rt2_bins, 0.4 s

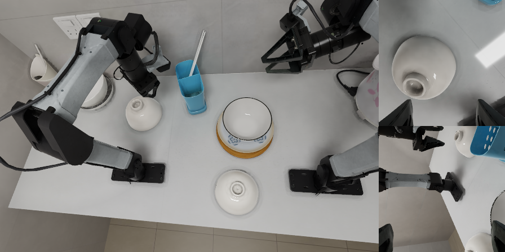R 237 -114 304, -15 93 -35, 35 -27 -89, 88. L 244 248 197, 7 5 -100, -69 -72 -9, 55. Camera -114 -9 727, 39 18 -90, 8 -98 -16

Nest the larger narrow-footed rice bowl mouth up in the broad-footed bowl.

0 128 128 128 128 128 128 25 135 164 124 126 129 148 111
